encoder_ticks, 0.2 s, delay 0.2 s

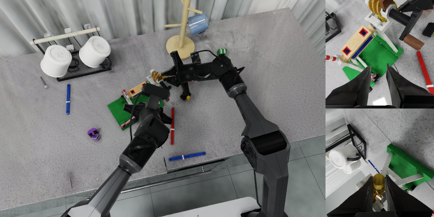R joints 3 131 -118 59 60 40, 542 -84 107, 35 80 -49, -63 -19 -76, 18. L joints -49 117 -111 31 59 -29, 429 -5 119, 64 0 -77, -38 -87 -31, 23. Camera 141 -2 759, 39 -7 -92, -20 -98 -1
2077,3544,704,2717,2736,2507,18,1489,3380,784,2406,2724,1722,23

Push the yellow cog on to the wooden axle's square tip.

2084,3534,739,2752,2722,2443,0,1489,3380,784,2406,2724,1722,25
